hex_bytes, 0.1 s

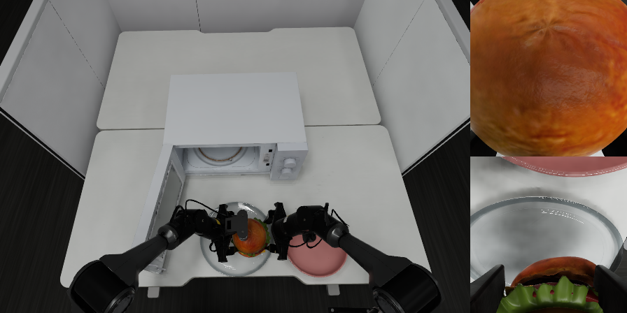R 87 903 195, -43 90 0, -1 0 -100, 73. L -17 899 190, 44 90 0, 0 0 -100, 76. Camera 995, -2 89 46, 100 2 0

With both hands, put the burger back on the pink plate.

88380C7C47F88097F643588180B84280A80B7F73DA
